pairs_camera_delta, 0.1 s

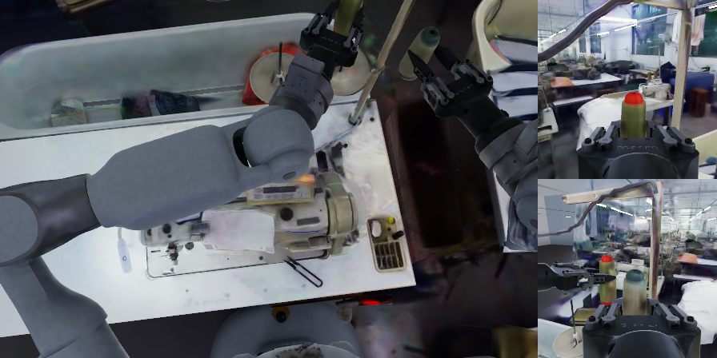R 243 -205 692, -45 -79 41, 89 -44 12, 35. L 135 -287 718, 42 -81 41, 91 41 -11, 35. Camera 1170, 0 -27 -96

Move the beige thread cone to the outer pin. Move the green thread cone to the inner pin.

R: position x=+6 y=+1 z=-2 rotation rx=+0.4 ry=+0.2 rz=+0.2 grip=-35 | L: position x=+7 y=-3 z=-1 rotation rx=+0.0 ry=+0.3 rz=-0.2 grip=-35
